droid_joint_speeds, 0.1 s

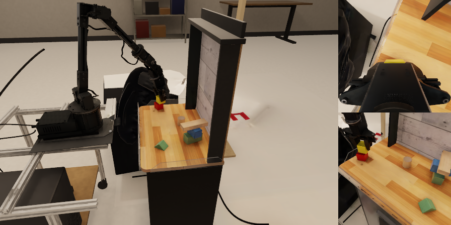R joints 30 14 35 -2 28 12, 272 154 57, 25 8 -97, 35 -94 1, 29. Camera 165 -673 466, 15 85 -50, 99 -17 0

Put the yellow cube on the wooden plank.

[-0.41, -0.12, -0.21, 0.10, 0.28, -0.42, 0.65]
